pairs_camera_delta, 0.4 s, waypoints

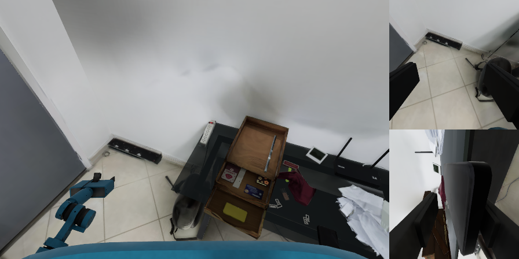R 568 544 764, 29 -50 81, -6 84 54, 40. L -435 244 899, -4 -6 100, 100 -1 4, 72. Base. Camera 935, 0 -71 -70

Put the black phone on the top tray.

R: position x=+0 y=-14 z=-11 rotation rx=+0.0 ry=+0.4 rz=-0.3 grip=-23 | L: position x=+0 y=+0 z=+0 rotation rx=+0.1 ry=+0.1 rz=+0.0 | base forward=+0 left=+0 turn_left=+0.0
